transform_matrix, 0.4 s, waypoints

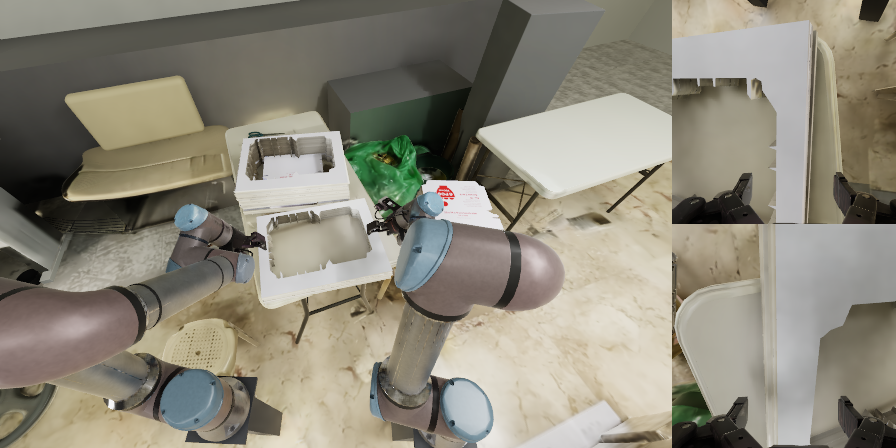R 579 -158 74, 29 42 -86, -23 90 36, 84. L 464 287 103, 25 -30 -92, -23 91 -36, 77. Camera -74 -39 958, 62 4 -79, 3 -100 -2
right matrix: -0.928 -0.229 0.293 0.579 -0.092 0.905 0.416 -0.158 -0.360 0.359 -0.861 0.074; gripper: 0.084
left matrix: -0.941 -0.230 0.248 0.464 -0.300 0.906 -0.300 0.287 -0.155 -0.356 -0.921 0.103; gripper: 0.077

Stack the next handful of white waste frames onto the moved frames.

right matrix: -0.937 -0.200 0.286 0.726 -0.072 0.912 0.404 -0.137 -0.342 0.358 -0.869 0.113
left matrix: -0.942 -0.228 0.248 0.465 -0.299 0.905 -0.301 0.290 -0.155 -0.358 -0.921 0.110
